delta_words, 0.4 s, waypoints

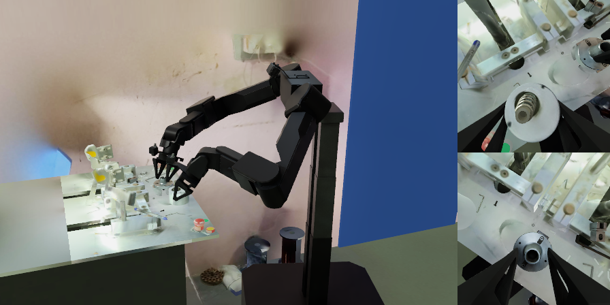R -249 742 1759, -27 89 -37, -80 0 60, 49. L -174 740 1610, -55 83 10, 17 0 98, 68. Base. Camera 812, 0 34 94, 100 0 0

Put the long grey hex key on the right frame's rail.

R left 2 up 27 away 14 tipnear 1 cw 1 close 7 L left 1 up 3 tipaway 0 close 12 B500500501
